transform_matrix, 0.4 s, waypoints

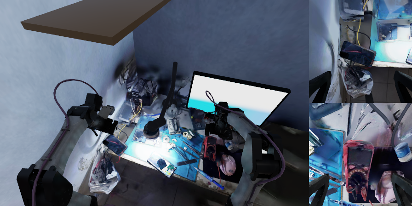R 376 -322 111, 12 -3 -99, -22 -98 0, 89. L 343 275 240, 39 -11 -91, -26 -96 0, 90. Camera -95 20 879, 69 2 -72, 2 -100 -1
right matrix: 0.968 -0.222 0.116 0.376 -0.220 -0.975 -0.030 -0.322 0.120 0.003 -0.993 0.111; gripper: 0.089
left matrix: 0.880 -0.265 0.394 0.343 -0.242 -0.964 -0.106 0.275 0.408 -0.002 -0.913 0.240; gripper: 0.090

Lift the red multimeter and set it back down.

right matrix: 0.983 -0.182 -0.011 0.357 -0.182 -0.983 -0.001 -0.311 -0.011 0.003 -1.000 0.095; gripper: 0.090
left matrix: 0.879 -0.266 0.395 0.343 -0.243 -0.964 -0.107 0.275 0.409 -0.002 -0.912 0.240
